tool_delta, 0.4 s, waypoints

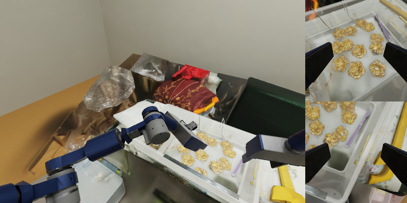R 382 473 320, 7 93 37, 98 1 -21, 86. L 184 480 434, 63 71 33, 46 0 -89, 86. Base. Head 0 34. Camera 631, 0 55 83, 100 1 0

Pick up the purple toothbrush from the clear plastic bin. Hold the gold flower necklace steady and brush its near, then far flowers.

R500500500500500500500 L500500500 B519492519
